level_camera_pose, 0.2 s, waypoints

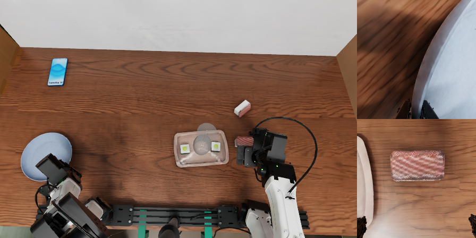R 285 816 222, 4 87 48, 100 -3 -3, 86. L -438 890 164, -49 80 35, -65 -60 47, 5. Camera 919, 1 92 40, 100 -1 0
R571704306504587548600497497086 L390722291451580535435440547005

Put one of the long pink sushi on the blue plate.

R572704309500587550600499500095 L388709294448576538438435545000
